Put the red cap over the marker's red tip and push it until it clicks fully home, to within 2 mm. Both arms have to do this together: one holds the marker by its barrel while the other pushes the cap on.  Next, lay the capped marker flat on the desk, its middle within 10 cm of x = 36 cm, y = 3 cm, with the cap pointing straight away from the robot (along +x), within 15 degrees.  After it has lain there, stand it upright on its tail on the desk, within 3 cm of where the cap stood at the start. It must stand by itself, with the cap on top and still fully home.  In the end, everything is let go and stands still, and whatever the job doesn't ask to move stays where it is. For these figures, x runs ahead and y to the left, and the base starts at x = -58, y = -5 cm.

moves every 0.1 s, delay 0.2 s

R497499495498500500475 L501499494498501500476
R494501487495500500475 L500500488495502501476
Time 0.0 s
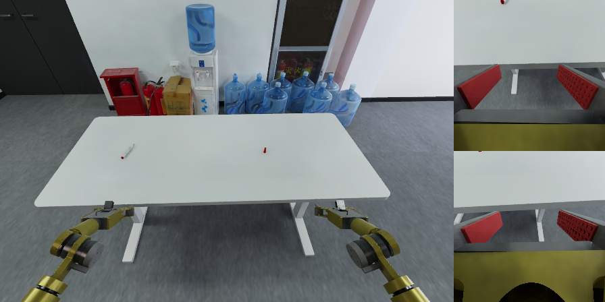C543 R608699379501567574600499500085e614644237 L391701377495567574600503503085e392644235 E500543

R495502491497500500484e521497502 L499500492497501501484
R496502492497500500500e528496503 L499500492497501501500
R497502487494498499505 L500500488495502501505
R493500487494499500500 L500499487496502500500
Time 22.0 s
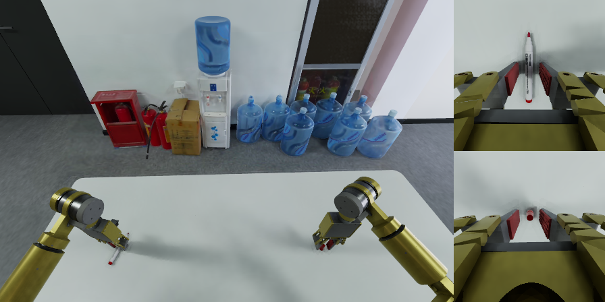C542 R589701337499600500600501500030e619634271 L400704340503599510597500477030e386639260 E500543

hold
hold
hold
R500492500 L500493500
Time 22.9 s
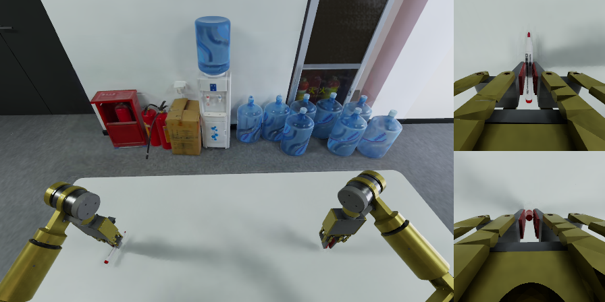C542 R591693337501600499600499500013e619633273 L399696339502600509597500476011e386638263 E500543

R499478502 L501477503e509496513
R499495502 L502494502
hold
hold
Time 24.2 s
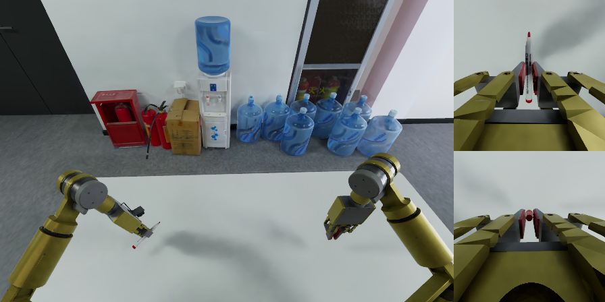C542 R590679338500600501600500500013e618630279 L433689345528595512570488429011e391637269 E500543

L580499487510528483500e506501499
L574495484510525484500e506501499
L566493483509520485500e506501500
L557492484508516486500e505501500
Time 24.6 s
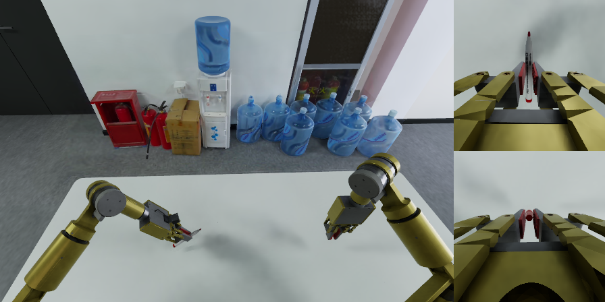C542 R590679338500600501600500500013e618630279 L470689341555583507527490404011e394637268 E500543

L545492486507513489500e505500500
L531493490505509492500e504500501
L518496494503505495500e502500500
L506499498e500500500
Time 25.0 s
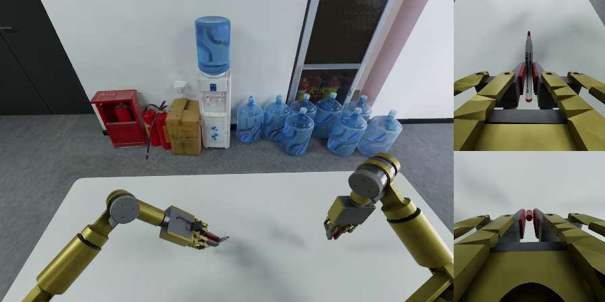C542 R590679338500600501600500500013e618630279 L493685335571570501502499400011e396638268 E500543

hold
hold
hold
hold
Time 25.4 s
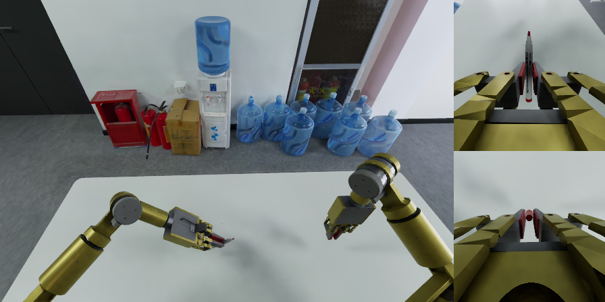C542 R590679338500600501600500500013e617630278 L496684334573568500499501400011e396638268 E500543

R489503500500499503490e498502498
R458508498500498512490e491506493
R423511495500497522490e484511486
R397505491500496530490e478514481
R385492488500498535490e474514478
R388478488499501536490e474513477
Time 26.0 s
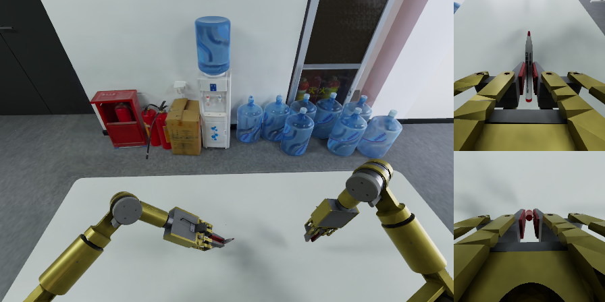C542 R565682337475597501597525504012e613633275 L496684334573568500499501400011e396638268 E500543

R404469490498503532490e476510480
R429468493497503525490e480507484
R460478496498502515490e487504490
R487492499499501506490e496502495
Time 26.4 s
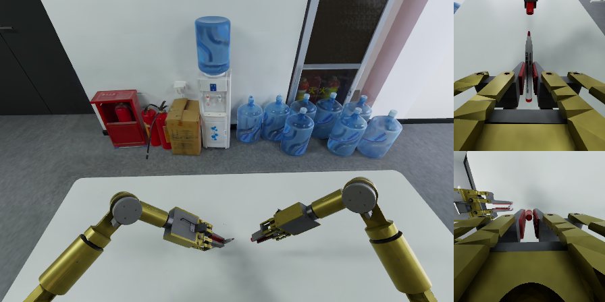C542 R521672333431572500572569502012e603638266 L496684334573568500499501400011e396638268 E500543

R498499500
hold
hold
hold
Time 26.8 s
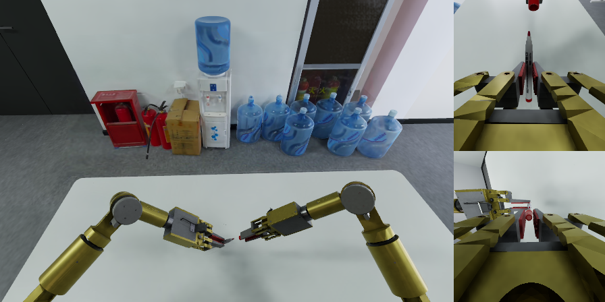C542 R514668332424566500566576500012e600639264 L496684334573568500499501400011e396638268 E500543

R498503501
R496505503
R494505503
R493505503e507499503
R494505503e509499504
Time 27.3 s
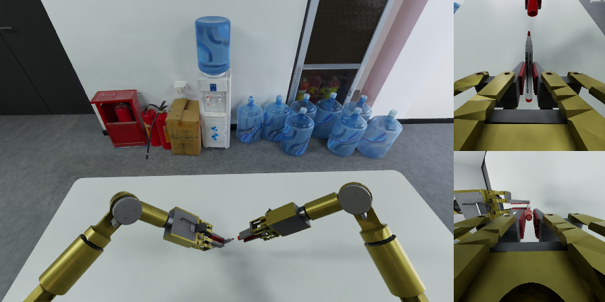C542 R513670332424565500565576499012e600639265 L496684334573568500499501400011e396638268 E500543

R496507501
R493506500
R493506500
R496503500e507500501
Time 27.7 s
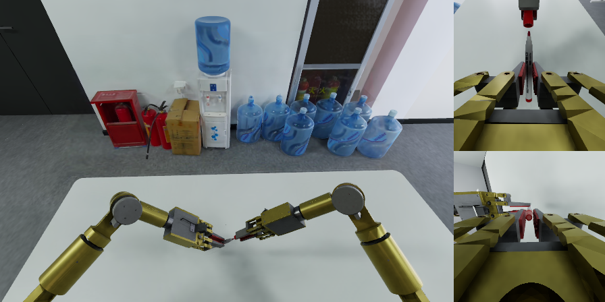C542 R510672334424565500565576500012e601638266 L496684334573568500499501400011e396638268 E500543

R497503500e509500502
R497505499
R496504499
R496504500
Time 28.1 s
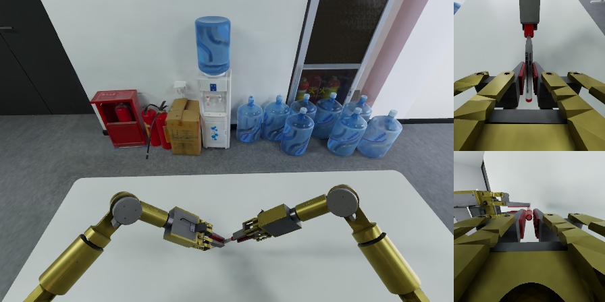C542 R508674334424565500565576500012e602638266 L496684334573568500499501400011e396638268 E500543

R497503500
R497502500
R497503500e507499502
R497503500e508499502
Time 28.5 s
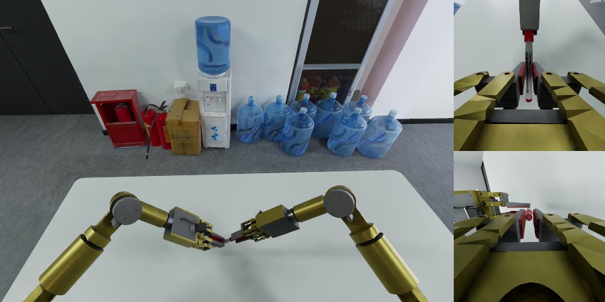C542 R507675334424565500565576500012e602638267 L496684334573568500499501400011e396638268 E500543

R498503499
R498502499
R498502500
R498502500
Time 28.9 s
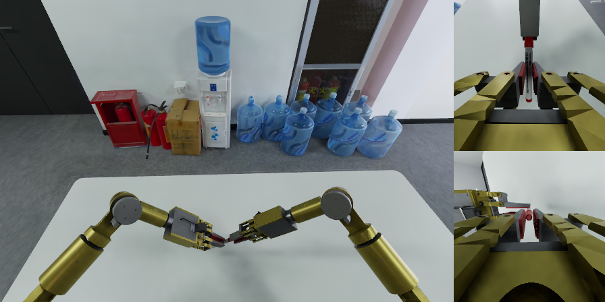C542 R505676334424565500565576500012e603638267 L496684334573568500499501400011e396638268 E500543

R498501500
R498502500
Re506499502
R499501499e507499502
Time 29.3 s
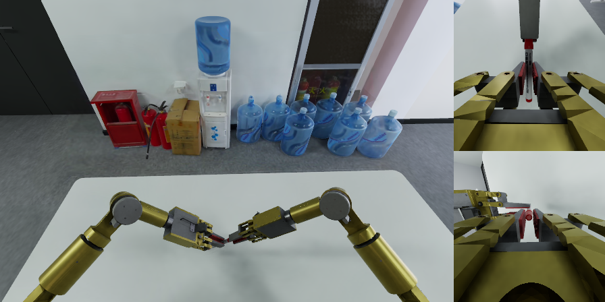C542 R505677334424565500565576500012e603638267 L496684334573568500499501400011e396638268 E500543

R499502499
R498502500
R498501500
R498501500
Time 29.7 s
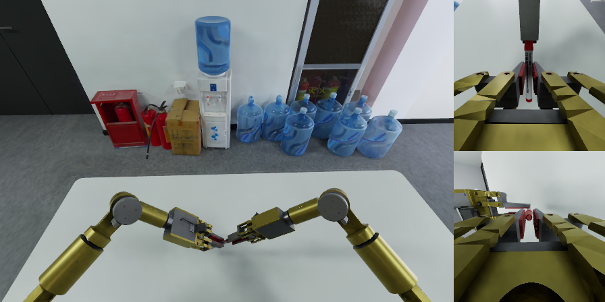C542 R504677334424565500565576500012e604638268 L496685334573568500499501400011e396638268 E500543

R498502500
R498501500
hold
hold
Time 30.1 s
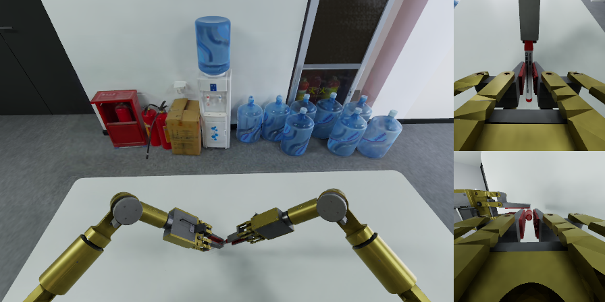C542 R504678334424566500566576500012e604638268 L495686334573569500499500400011e396638268 E500543

hold
hold
R502498500
R505496500
R504497500
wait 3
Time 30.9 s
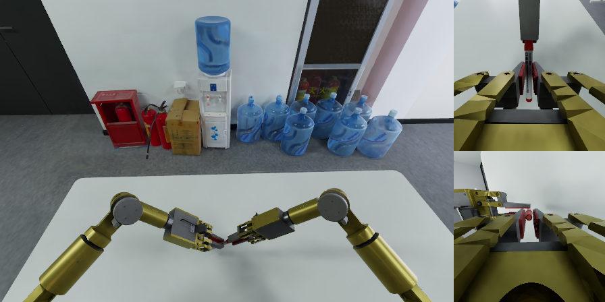C542 R504678333425566500566575500012e604638268 L496685334573568499499500400011e396638268 E500543

R500500500500500500518
R500500500500500500518
R499500500500500500516
R500500500500500500505
hold
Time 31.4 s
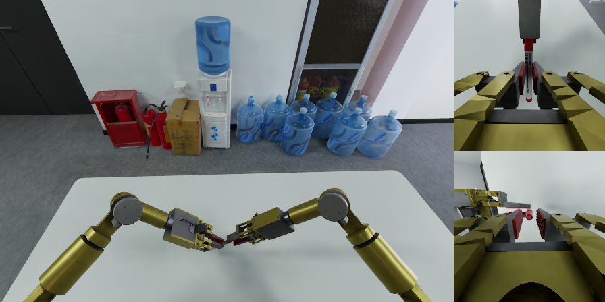C542 R504678333424565500565576500026e604638268 L496685334573568499499500400011e396638268 E500543

hold
hold
R504497500500500500521
R508493500500500500521
R518486502501500497515
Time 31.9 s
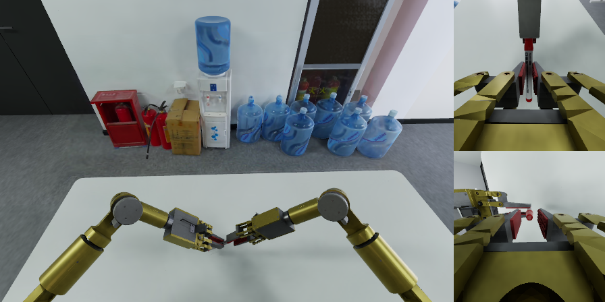C542 R504677333424565500565576500031e604638268 L496685334573568499499500400011e396638268 E500543

R525481503501500495500
R530478506500500491500
R534477509500500486500
R534475512501500484500
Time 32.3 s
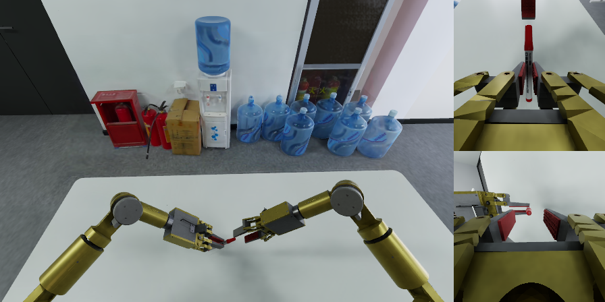C542 R513670334428570500570572500048e608636272 L496685334573568499499500400011e396638268 E500543

R534475512501500484500
R534475512502500484500
R534475512501500483500
R533475511501499483500
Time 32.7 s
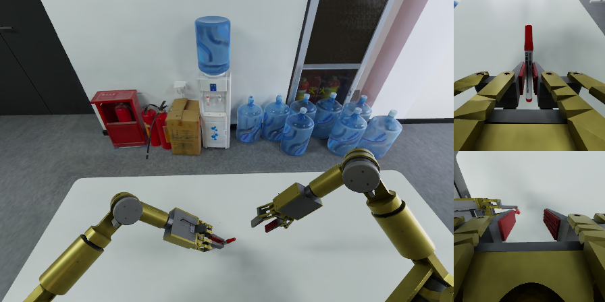C542 R528660337447585499585553499048e610627286 L496685334573568499499500400011e396638268 E500543

R532475511501499484500
R523482509501500489500
R514488506501500493500
R506495502500500497500
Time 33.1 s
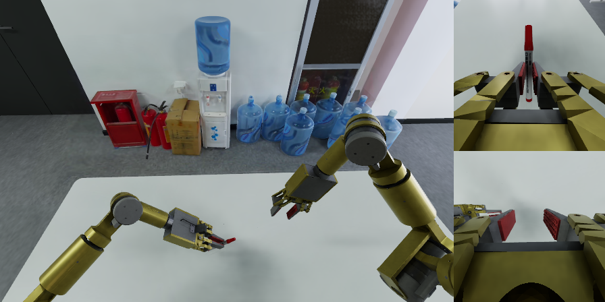C542 R543650342469595501595531500048e610615300 L496685334573568499499500400011e396638268 E500543

R500498501
hold
hold
L501502500498496501500
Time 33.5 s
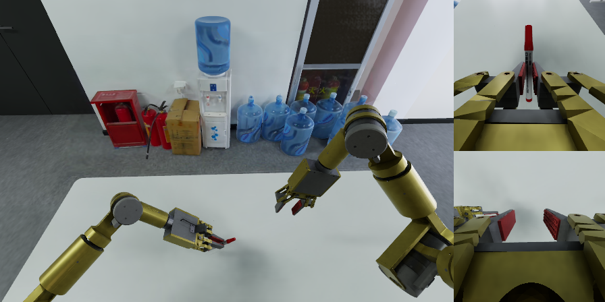C542 R545648343474596501596526500048e609612303 L496685334573568499499500400011e396638268 E500543

L501503501497493503500
L503504500495489504500
L504506500494485504500
L504506499494485505500e509504488
L504506498493485505500e507503493
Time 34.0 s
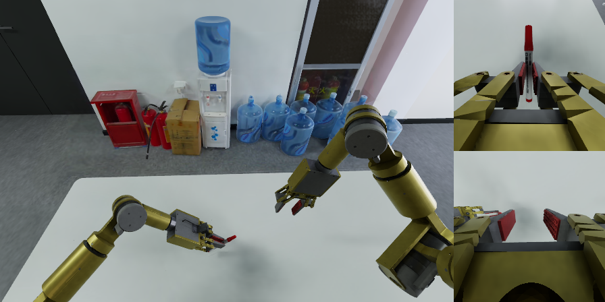C542 R545648343474596501596526500048e609612303 L496687335569572506514495401011e400639264 E500543

L504506499494485505500
L504507499494485505500
L505506499493485505500e511500497
L505506499493484505500e507499503
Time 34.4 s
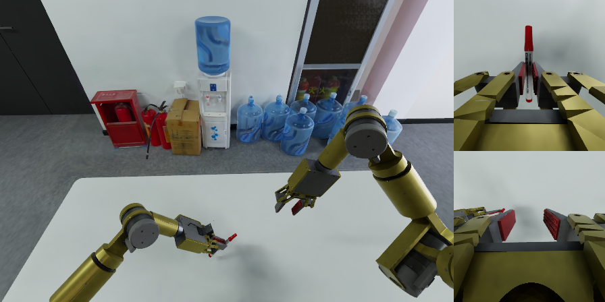C542 R545648343474596501596526500048e609612303 L497690335560578514539487409011e405640260 E500543

L504506500494485505500
L503506500494485505500
L504505500494485505500e511497507
L505505499493485505500e507495513
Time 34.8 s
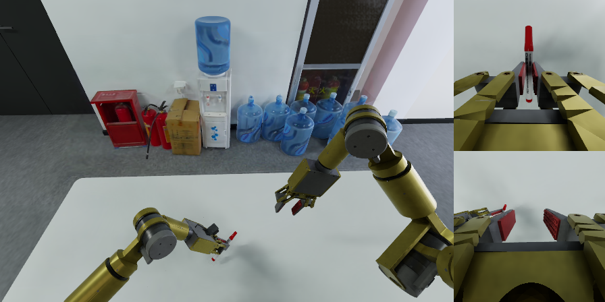C542 R545648343474596501596526500048e609612303 L499692335550584520561482423011e411640259 E500543

L503506501494485506500
L504505501494485505500
L503503500497492502500e500496513
L504503500497492502500e496496517
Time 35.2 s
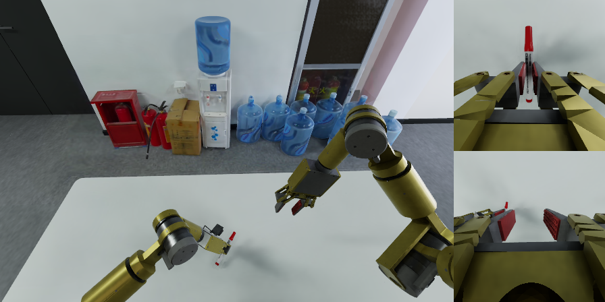C542 R545648343474596501596526500048e609612303 L500695335538590522580480443011e418638262 E500543

L500505501495488505500
L503502500496492503500
L503502500497492502500e504494513
L502504500496490503500e504492516
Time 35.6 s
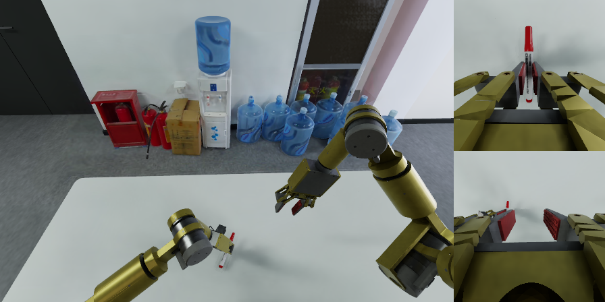C542 R545648343474596501596526500048e609612303 L501696334530593521588481457011e422636266 E500543

L501504501496492504500
L502501501498495502500
L502501501498495502500
L501503500497493502500e502493515
